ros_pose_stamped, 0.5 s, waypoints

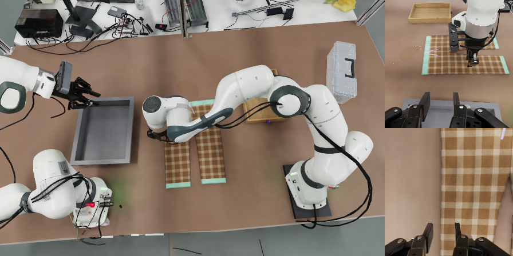R 230 154 105, -1 -1 -100, 4 -100 1, 36. L 333 401 354, -1 -69 -73, -100 0 1, 37. Camera -183 30 1201, 38 -2 -92, -8 -100 -1
right_pose: {position: {x: 0.2296, y: 0.1537, z: 0.1048}, orientation: {x: 1.000, y: 0.021, z: -0.003, w: 0.003}}
right_gripper: {position: 0.0361}
left_pose: {position: {x: 0.3335, y: 0.4012, z: 0.3539}, orientation: {x: 0.658, y: -0.656, z: 0.258, w: 0.264}}
left_gripper: {position: 0.0369}

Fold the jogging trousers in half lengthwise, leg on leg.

right_pose: {position: {x: 0.2351, y: 0.1608, z: 0.1039}, orientation: {x: 1.000, y: 0.003, z: -0.003, w: 0.003}}
right_gripper: {position: 0.0357}
left_pose: {position: {x: 0.3284, y: 0.4050, z: 0.3542}, orientation: {x: 0.653, y: -0.653, z: 0.271, w: 0.271}}
left_gripper: {position: 0.0359}
